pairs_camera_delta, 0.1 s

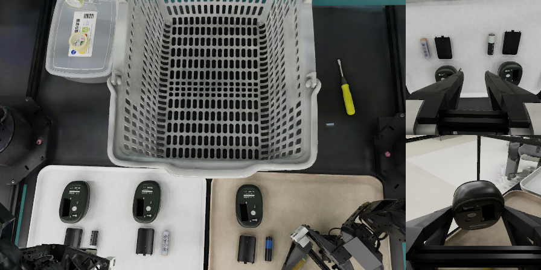R 175 293 672, -75 65 -7, -65 -73 20, 57. L -207 217 598, 3 25 97, -99 -8 5, 25. Camera 797, -3 -24 -97

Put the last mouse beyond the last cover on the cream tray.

R: position x=+5 y=-1 z=+5 rotation rx=+0.9 ry=+0.6 rz=-0.2 grip=-41 | L: position x=+0 y=+0 z=+0 grip=+1
